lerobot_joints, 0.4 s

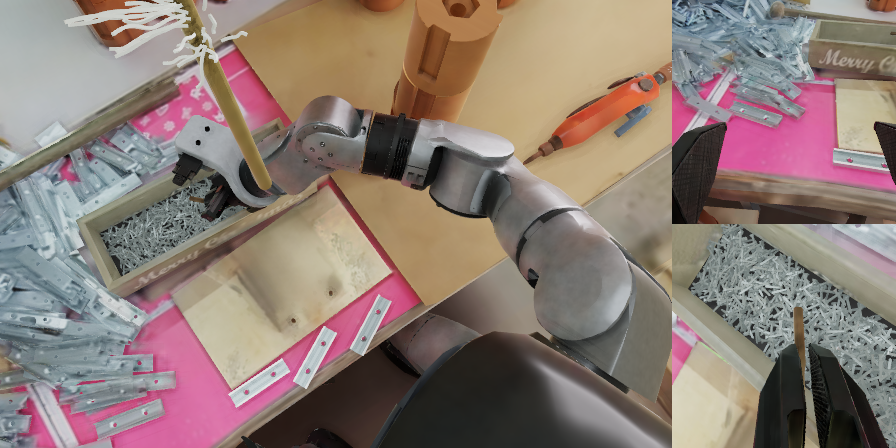R joints -53 -31 31 24 76 53 -16, 375 -67 69, 49 38 -78, 27 -92 -27, 5. L joints 53 19 -8 -41 -7 -6 -1, 163 150 124, 95 -12 -31, -13 -99 -2, 82. Camera 119 16 756, 17 -21 -96, -79 -62 0
{"right_j1.pos": -52.8, "right_j2.pos": -30.7, "right_j3.pos": 31.0, "right_j4.pos": 24.3, "right_j5.pos": 75.8, "right_j6.pos": 52.7, "right_j7.pos": -16.4, "right_grip.pos": 6, "left_j1.pos": 53.3, "left_j2.pos": 18.7, "left_j3.pos": -8.2, "left_j4.pos": -41.3, "left_j5.pos": -7.0, "left_j6.pos": -6.1, "left_j7.pos": -1.2, "left_grip.pos": 100}

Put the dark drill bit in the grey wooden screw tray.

{"right_j1.pos": -55.1, "right_j2.pos": -29.4, "right_j3.pos": 34.4, "right_j4.pos": 34.7, "right_j5.pos": 69.8, "right_j6.pos": 47.8, "right_j7.pos": -6.6, "right_grip.pos": 0, "left_j1.pos": 53.3, "left_j2.pos": 18.7, "left_j3.pos": -8.2, "left_j4.pos": -41.3, "left_j5.pos": -7.0, "left_j6.pos": -6.1, "left_j7.pos": -1.2, "left_grip.pos": 100}
